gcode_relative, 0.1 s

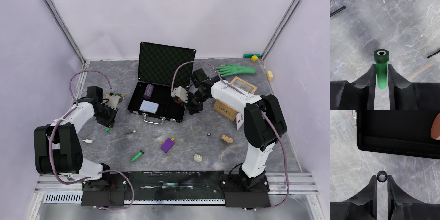R 328 -85 71, 4 48 -88, 99 -13 -3, 15. L 275 317 41, 29 -15 -95, -45 -89 0, 16. Camera -112 15 859, 49 3 -87, 1 -100 -3

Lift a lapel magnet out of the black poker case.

T1 G91 G1 X-2.6 Y-10.2 Z-6.5 A0.1 B0.0 C1.0 S0.0
T2 G91 G1 X0.0 Y0.0 Z0.0 A0.0 B0.0 C0.0 S0.0
